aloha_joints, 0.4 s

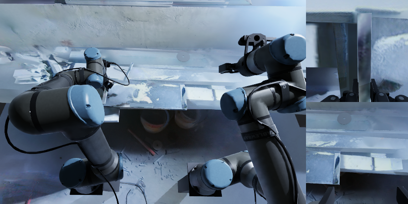R joints -73 -54 -111 -78 84 14, 373 -358 435, 48 2 -88, 2 -100 -1, 87. L joints -79 -103 -117 -51 91 12, 507 265 72, 0 0 -100, -3 -100 0, 19. Camera -92 -35 1033, 47 0 -88, 1 -100 0
[-1.384, -1.803, -2.046, -0.889, 1.593, 0.217, 0.21, -1.275, -0.948, -1.933, -1.365, 1.468, 0.244, 0.99]

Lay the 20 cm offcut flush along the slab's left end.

[-1.385, -1.809, -2.057, -0.863, 1.593, 0.216, 0.00, -1.275, -0.948, -1.933, -1.365, 1.468, 0.244, 1.00]
